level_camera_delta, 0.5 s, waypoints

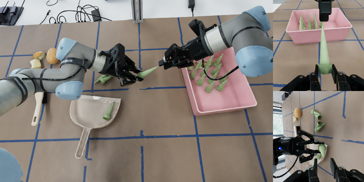R 79 565 366, -77 64 -2, 64 77 1, 32. L -16 645 364, 77 64 2, 2 0 -100, 31. Camera 797, -4 91 42, 100 5 0

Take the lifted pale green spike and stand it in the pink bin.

R459537502496495499500 L500500500500500500469
